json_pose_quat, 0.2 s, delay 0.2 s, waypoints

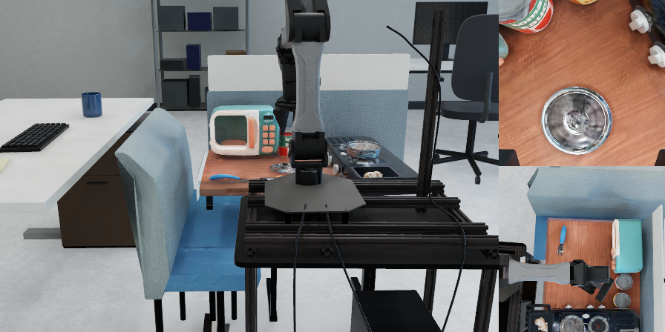R 318 20 117, 18 -8 -98, -49 -87 -2, 33. Camera -1112 144 446, 96 -1 -29, -1 -100 0
{"arm": {"position": [0.318, 0.020, 0.117], "rotation": [0.017, 0.962, -0.254, 0.101], "gripper": 0.033}}

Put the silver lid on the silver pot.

{"arm": {"position": [0.322, 0.030, 0.114], "rotation": [0.022, 0.962, -0.253, 0.103], "gripper": 0.032}}
